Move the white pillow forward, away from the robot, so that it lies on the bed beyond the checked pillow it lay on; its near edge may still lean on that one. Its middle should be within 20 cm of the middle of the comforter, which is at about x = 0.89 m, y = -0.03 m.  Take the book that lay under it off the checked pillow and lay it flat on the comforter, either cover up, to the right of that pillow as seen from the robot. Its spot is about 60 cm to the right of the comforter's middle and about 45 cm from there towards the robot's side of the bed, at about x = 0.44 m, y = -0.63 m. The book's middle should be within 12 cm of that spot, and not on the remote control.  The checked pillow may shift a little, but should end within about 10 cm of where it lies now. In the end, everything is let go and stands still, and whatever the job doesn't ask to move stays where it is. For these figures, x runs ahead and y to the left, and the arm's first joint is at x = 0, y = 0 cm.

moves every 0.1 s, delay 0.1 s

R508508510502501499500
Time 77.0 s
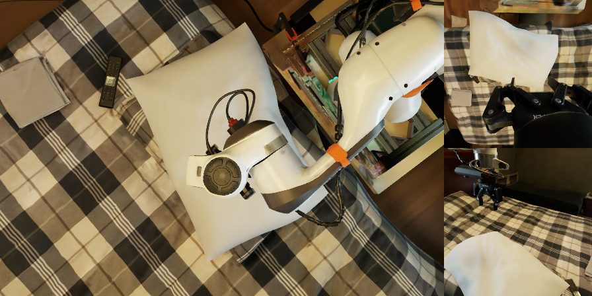C586 R509790259509599507564500423087e602702319

R516516520503501498500
R523522530505502497500
R519517528504502499500
R520516532504502499500
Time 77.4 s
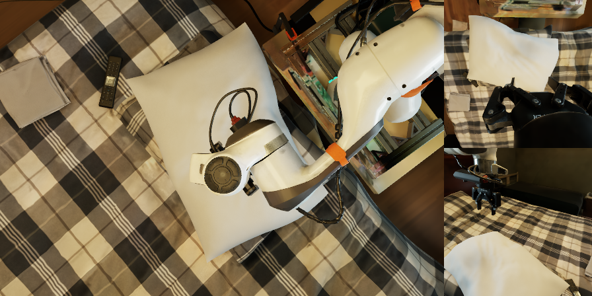C586 R512795262513599510564499423087e603702320

R522516534505502500500
R525519538505502500500
R520514530504502501500
R520515531504502501500
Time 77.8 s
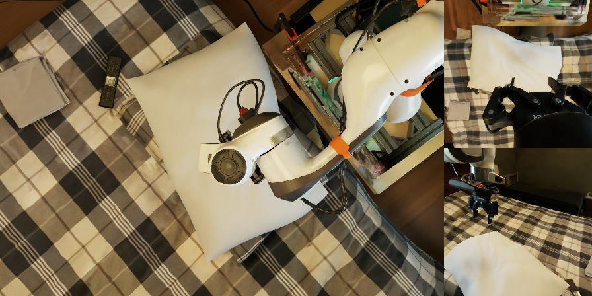C586 R519802271517598515563501422087e607703323

R521516532505503501500
R523520536505503500500
R517516529504503501500
R518517530504502501500
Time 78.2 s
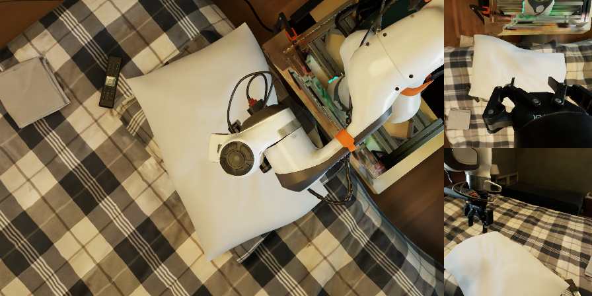C586 R525807278519596518562503422087e611703325

R519518532504502501500
R522521536505503501500
R516516528504503502500
R517517529504503502500
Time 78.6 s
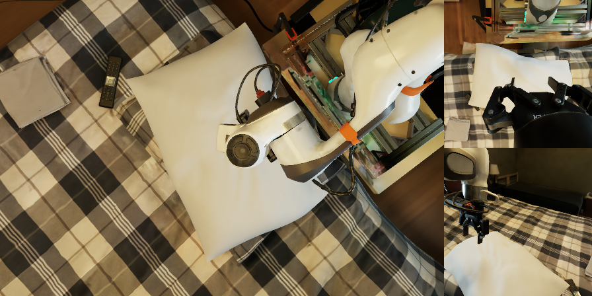C586 R531812286522595523561504421087e614704327

R518519530504502501500
R521522535505502501500
R515517528503502502500
R516519528503502502500
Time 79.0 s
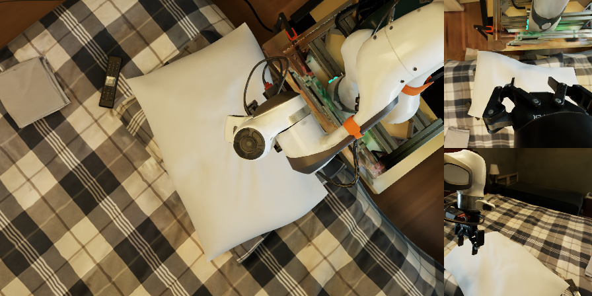C586 R537818294525593527561507421087e617705328

R517520529503503502500
R521524533504503501500
R515519527503502502500
R516522526504502502500
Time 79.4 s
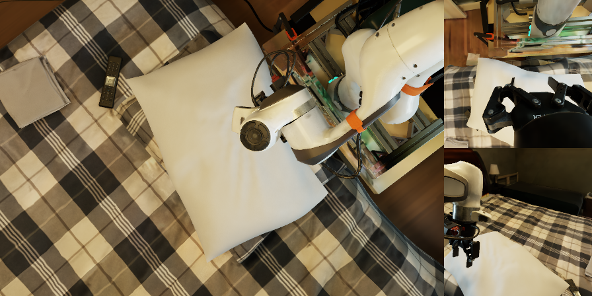C586 R543824302528591530560508420087e620705329

R516524526504502501500
R519529529505503501500
R513523523504502501500
R513526522504502501500
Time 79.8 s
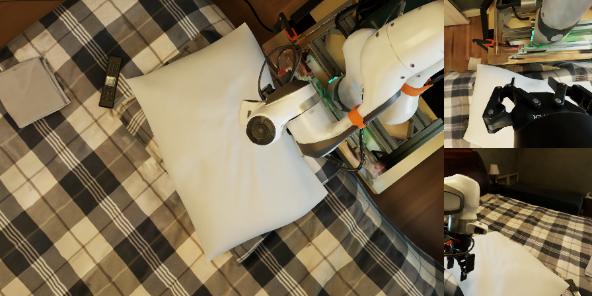C586 R549831309530589534559510420087e621706329

R513530522505502501500
R514534523505503500500
R511530519505503500500
R509528515504503499500
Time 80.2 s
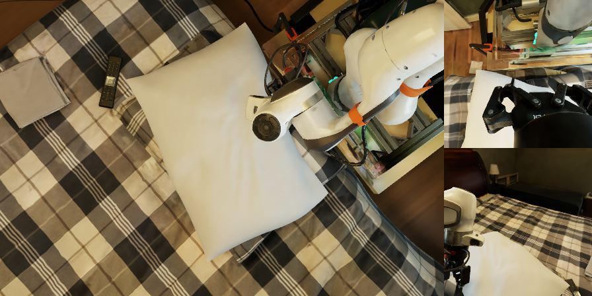C586 R554839314531588537558513420087e620705328

R505525512504502499500
R503524511504502499500
R503522510504502500500
R502519509503502500500
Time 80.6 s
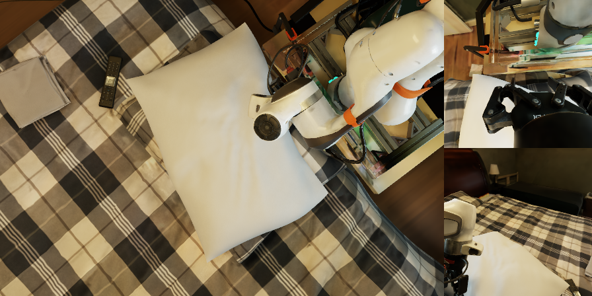C586 R557846317533586539557514419087e614704325

R501516507503502500500
R500513507503502501500
R499512506
R499512507
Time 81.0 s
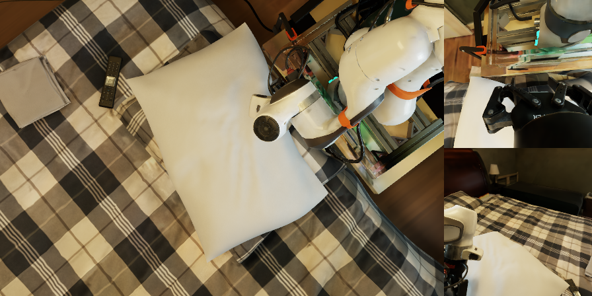C586 R559850318535584541557515419087e608703322

R500512506502501501500
R500509506
R499507505
R497504504
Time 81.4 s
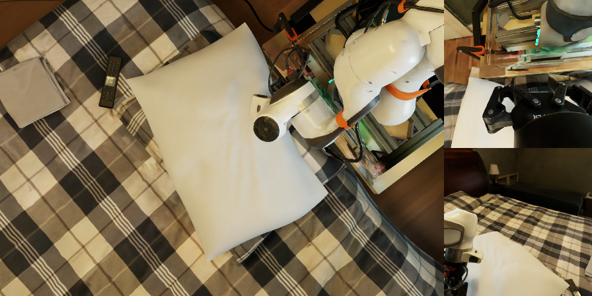C586 R559852319536584541556516419087e605702321

R496503504
R496502503
R496502503
R497502503
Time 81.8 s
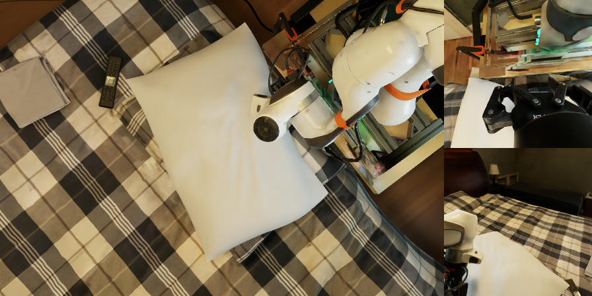C586 R559853319535584542556516419087e604702320

R498501502
hold
hold
hold
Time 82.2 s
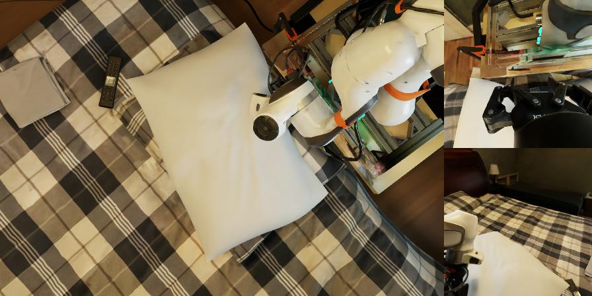C586 R559853320535584542556517419087e603702320

hold
R498515498
R496530496
R498532497
R491530490498499500500
R481524483495498502500
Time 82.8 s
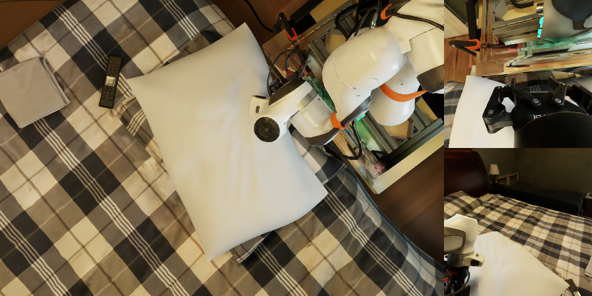C586 R558859319533585541556518419087e597702317

R468514475491497505500
R462507472489496507500
R456502466487495508500
R455499464486494508500
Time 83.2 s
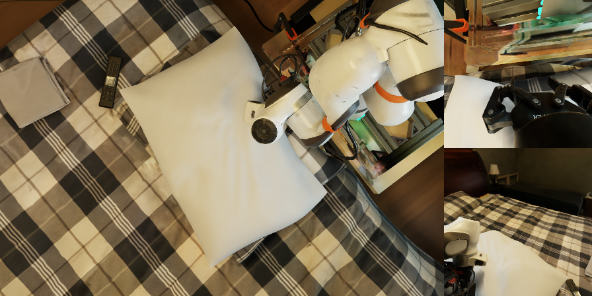C586 R550864312526590534557514419087e589703314

R461497467488495506500
R462497465488495506500
R461497463487495506500
R461496462487495506500
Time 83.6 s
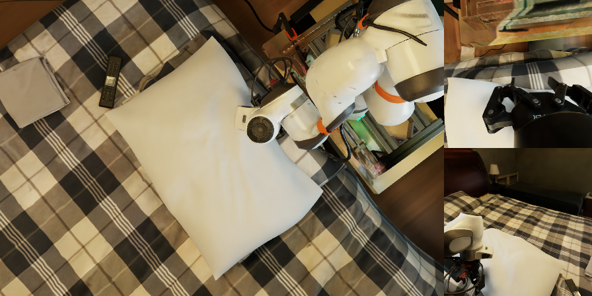C586 R540864305518595526558511419087e588703314

R459495461487494507500
R458495461486493508500
R459495462486494508500
R459495463487494508500
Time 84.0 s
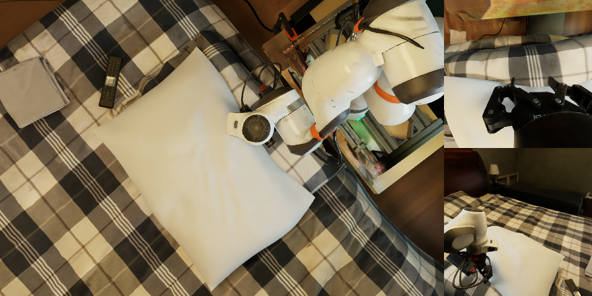C586 R530863295509599514561506421087e586704313

R458495463488494507500
R461496465489494506500
R460499465492495504500
R460502465496495501500
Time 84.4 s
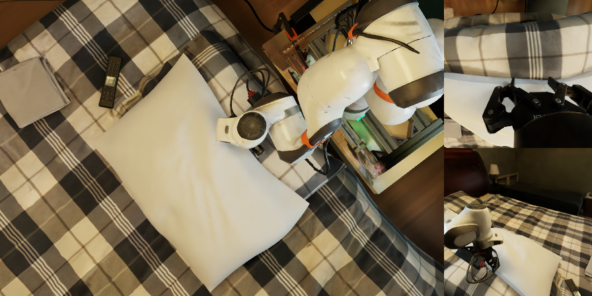C586 R519861286501600503563502423087e583705311

R462504465498495500500
R462507464499496499500
R464510465500496497500
R466509467500497497500
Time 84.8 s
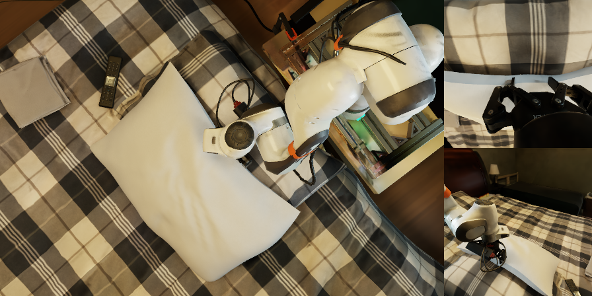C586 R508860277497600500566502425087e577707306

R474507473500497497500
R477506475500498497500
R481504478499498497500
R483503479499499497500
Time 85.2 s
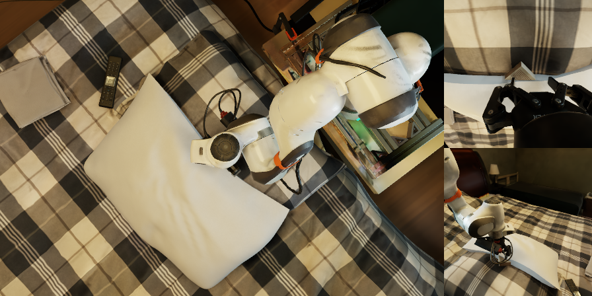C586 R499863270497600501567502426087e569710301

R486501481499499497500
R488501482500498497500
R490500484500498497500
R490499484500499497500
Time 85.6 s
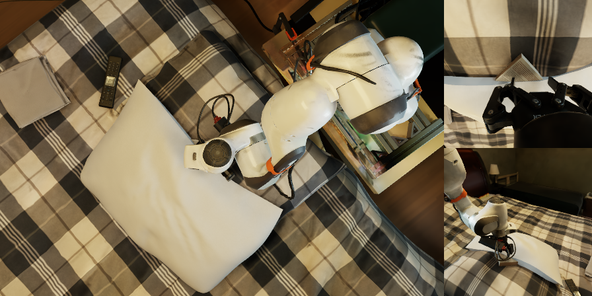C586 R496864267498600501568502426087e566712300

R491498485
R491498485
R492498486
R495497488
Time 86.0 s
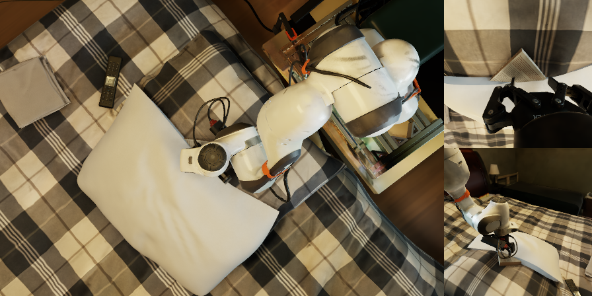C586 R494865265498600501568502427087e564713298

R497497490
R499496491
R500496492
R500496492
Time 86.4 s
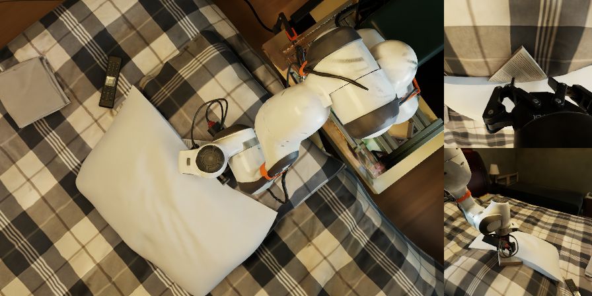C586 R493865264499600501568502427087e563714298

R499496492
R499497495
R499498498
hold
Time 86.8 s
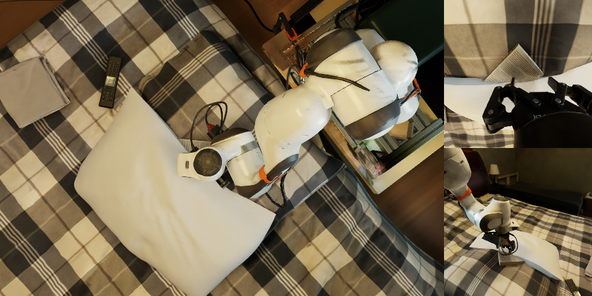C586 R493864262500600500568500426087e564714297

R499501503
R500501503
R500501503
R501501502
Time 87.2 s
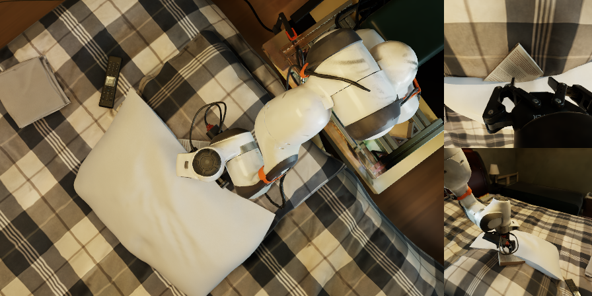C586 R492864262500600500568500427087e563714297

R501501501
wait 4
R494508492
R488517483
R480520472
R473521464
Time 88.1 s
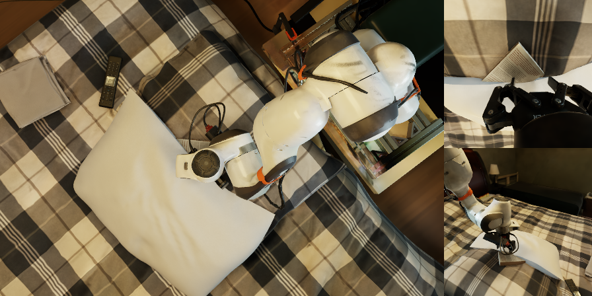C586 R492866261501600501569500427087e562716295

R469522459
R469523458
R472527463
R476531468
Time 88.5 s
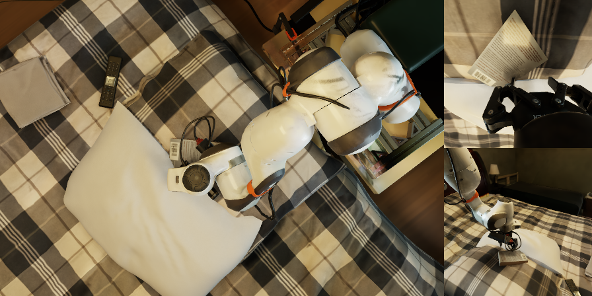C586 R484871251500600501570501429087e555722290

R479530474
R481529478
R483528480
R482525480
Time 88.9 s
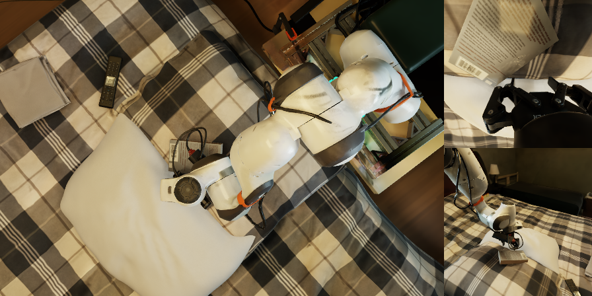C586 R479879245500600501570501429087e549730284

R483524480
R484525481
R486526482
R487526483
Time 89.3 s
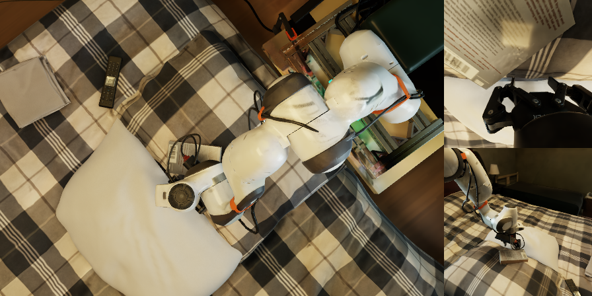C586 R474886241500600501570501429087e545737281

R489527485
R490528487499503500500
R492529489499503500500
R493530490499503500500
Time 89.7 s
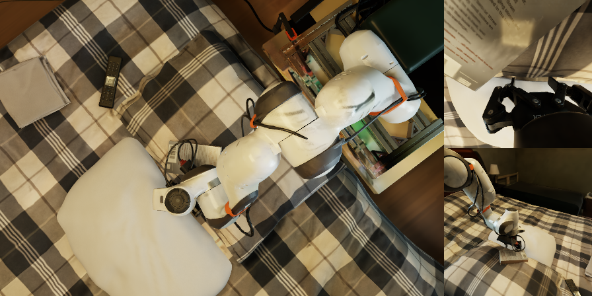C586 R472893238500600501570501429087e542743278

R496524493499503500500
R498518495499503500500
R498510494498503501500
R498505494498503501500
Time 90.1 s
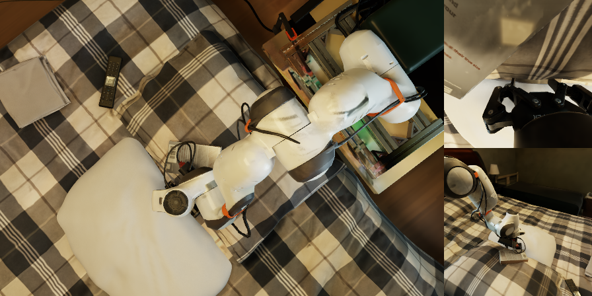C586 R471899238501600502570501429087e539748277

R495502492498503501500
R492501489498503501500
R489501487498503501500
R487500485498502501500
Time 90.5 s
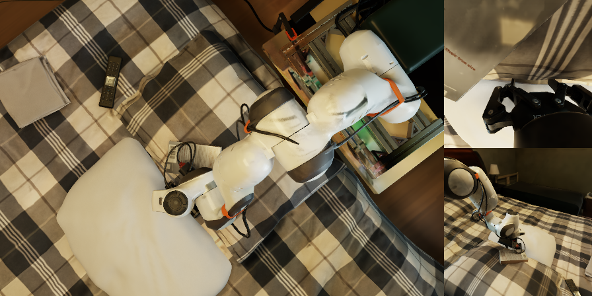C586 R470899237501600502570501428087e539750277

R489500487
R492500489
R496479493
R499458495
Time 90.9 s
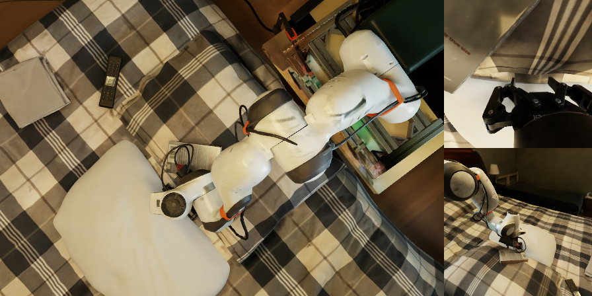C586 R468899235500600501570501428087e539750276

R501437497500504500500
R504421499500507500500
R508414504502513500500
R514415510504518500500
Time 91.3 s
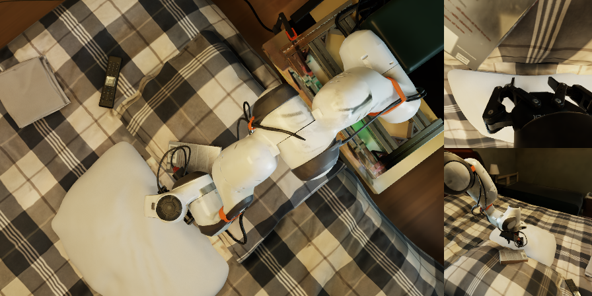C586 R465886232499600500568500426087e542743278

R521425516506522500500
R527436521506524500500
R534451528506523500464
R540461535506523500464
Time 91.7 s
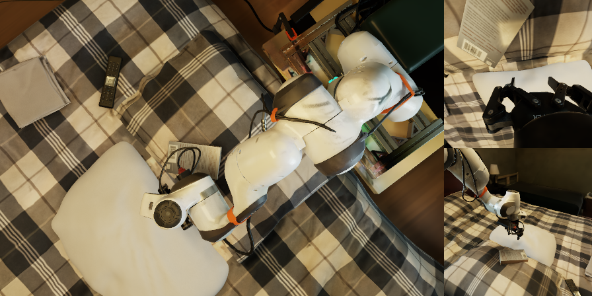C586 R468865233498600503552503415086e552730280

R537472535506519500468
R540478538506517501479
R542482539505515501489
R544485540505515501500
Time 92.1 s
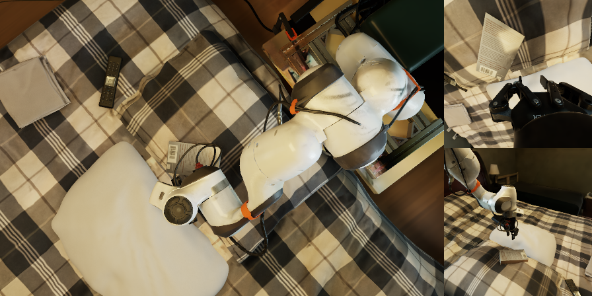C586 R476858241499600507536507407052e560722283

R545486541504515502500
R545487541504515503500
R544489539504515503500
R545490539503515503500
